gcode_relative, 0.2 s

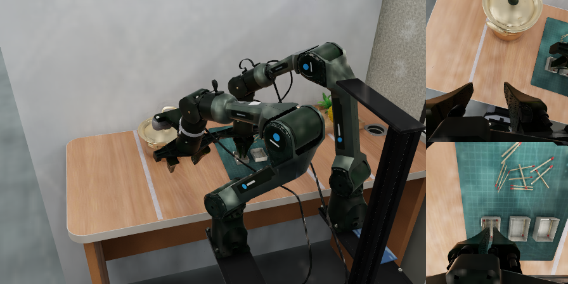R 289 18 25, 0 0 -100, -3 -100 0, 5. L 168 219 112, 37 10 -92, 27 -96 0, 60. Camera -690 379 734, 81 -23 -54, -27 -96 0

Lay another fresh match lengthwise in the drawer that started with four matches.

T1 G91 G1 X0.7 Y0.7 Z9.7 A0.0 B0.0 C0.0 S4.0
T2 G91 G1 X0.0 Y0.0 Z0.0 A0.0 B0.0 C0.0 S60.2
